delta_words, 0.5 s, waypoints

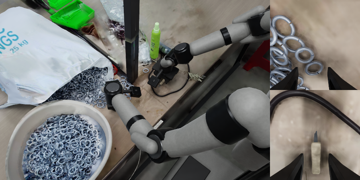R 135 1006 669, 1 100 0, -80 0 60, 35. L -82 999 532, 1 100 1, 16 1 -99, 41. Camera 1019, 0 85 52, 100 0 0

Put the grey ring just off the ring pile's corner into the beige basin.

R up 7 away 2 tipnear 2 cw 4 tipleft 2 open 2 L left 3 down 9 near 3 tipaway 0 open 1
